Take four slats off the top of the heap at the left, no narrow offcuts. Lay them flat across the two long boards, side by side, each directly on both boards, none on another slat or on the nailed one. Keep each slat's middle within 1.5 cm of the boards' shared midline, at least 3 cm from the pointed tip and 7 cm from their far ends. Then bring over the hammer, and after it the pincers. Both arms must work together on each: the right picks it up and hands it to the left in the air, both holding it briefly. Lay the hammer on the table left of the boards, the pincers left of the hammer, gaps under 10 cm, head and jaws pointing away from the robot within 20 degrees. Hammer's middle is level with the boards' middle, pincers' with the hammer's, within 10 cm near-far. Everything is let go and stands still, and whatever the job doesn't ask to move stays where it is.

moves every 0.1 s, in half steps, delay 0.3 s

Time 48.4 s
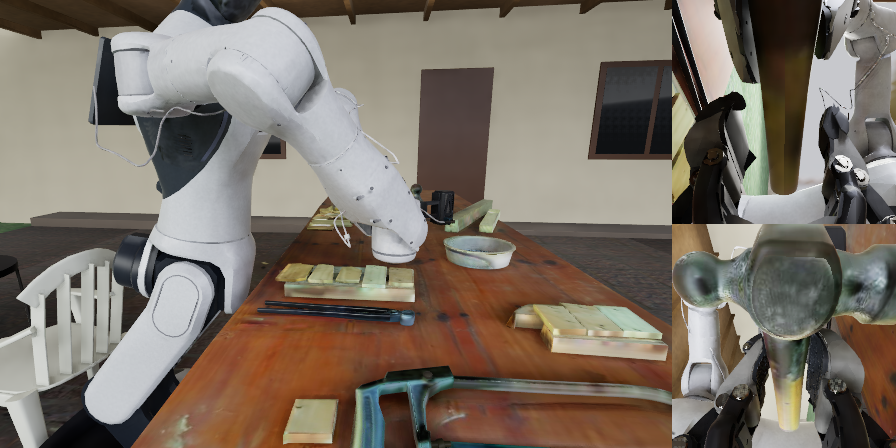C513 R533537464514501599500600499029e480481367 L516538459486500401501400500051e503476566

L498498500500500500481
L498500500500500500481
L500500500500500500481
hold
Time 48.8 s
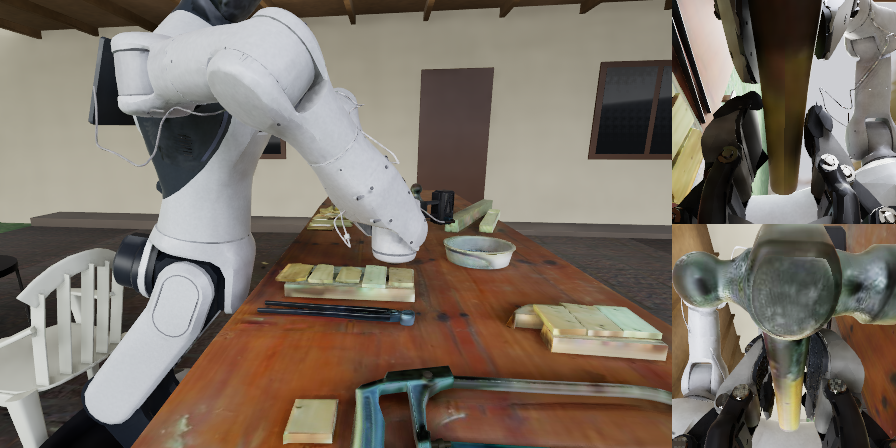C513 R533537464514500599500600500029e480481367 L516538459486500401500400500029e503476566

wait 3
R502500500500500500525
R502500498500500500525
R500502498500500502520
R496508498498500502505 L502492498
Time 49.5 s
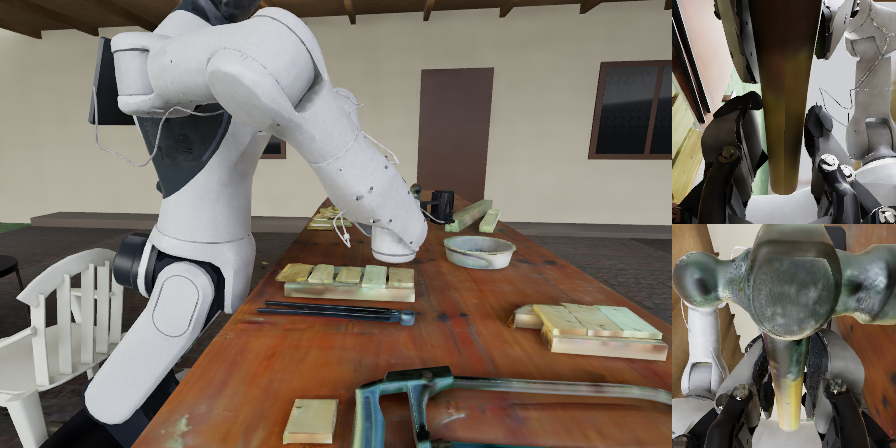C513 R532537464514500599500600500031e480481367 L516538459486500401501400500029e503476566

R495508482e502488500 L502492498
R493506464e496486492 L502494498
R490504436494500502500 L500500500504498498490
R489504410490502502500 L498508502512498498490
